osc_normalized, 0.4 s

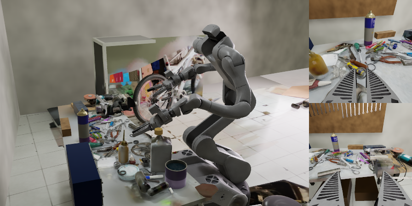R 335 -265 180, 92 -2 -38, -2 -100 0, 119. L 592 164 90, 82 -26 -51, -31 -95 -1, 27. Camera 1030 1679 855, -33 -88 -34, -94 35 0

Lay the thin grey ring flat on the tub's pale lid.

[0.000, 0.000, 0.000, 0.000, 0.000, 0.000, -0.98, 0.065, 0.337, 0.092, 0.015, 0.009, 0.416, 0.73]
